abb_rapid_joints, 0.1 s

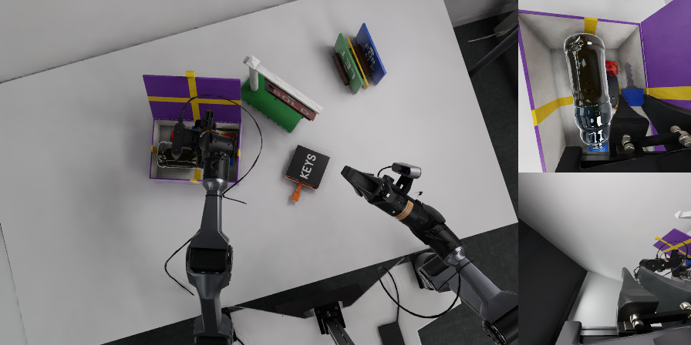R joints 19 60 -31 -29 -52 113, 280 -101 383, 68 66 33, 31 15 -94, 20. L joints -20 125 -107 22 60 -94, 508 201 92, 38 21 -90, 86 -44 26, 31. Camera 223 105 1470, 10 -2 -99, -27 -96 -1
T_ROB_R: MoveAbsJ [18.5,60.0,-31.4,-29.2,-52.0,112.9], vmax, fine, tool0;
T_ROB_R: g_MoveTo 19.9;
T_ROB_L: MoveAbsJ [-19.7,125.2,-107.5,22.5,59.7,-94.1], vmax, fine, tool0;
T_ROB_L: g_MoveTo 31.3;

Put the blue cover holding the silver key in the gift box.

T_ROB_R: g_MoveTo 21.0;
T_ROB_L: MoveAbsJ [-19.5,126.0,-106.3,23.7,58.1,-95.5], vmax, fine, tool0;
T_ROB_L: g_MoveTo 18.9;
